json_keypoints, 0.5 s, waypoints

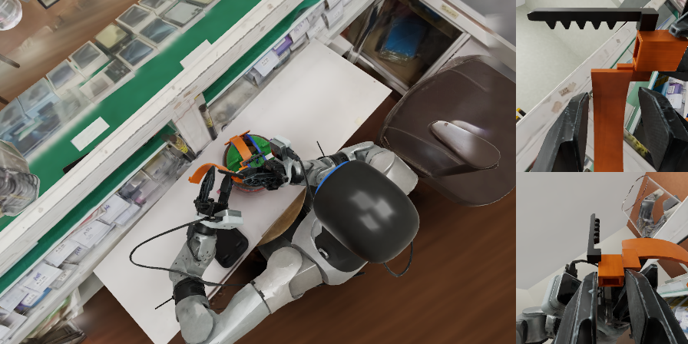R 212 78 272, 38 72 58, 81 3 -58, 18. L 254 108 273, 51 -82 25, -49 -51 -70, 33. Camera 82 155 919, 18 -16 -97, -67 -74 0
{"right": {"points": [165.9, -8.2, 202.9, 196.3, 77.7, 283.2, 227.2, 79.0, 261.2]}, "left": {"points": [192.9, 206.6, 242.3, 240.6, 94.0, 253.7, 266.7, 121.4, 291.3]}}

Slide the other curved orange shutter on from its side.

{"right": {"points": [166.2, -8.1, 202.6, 203.9, 78.1, 277.7, 220.1, 78.8, 266.0]}, "left": {"points": [185.1, 219.2, 238.6, 233.9, 107.0, 249.9, 259.2, 133.9, 286.8]}}
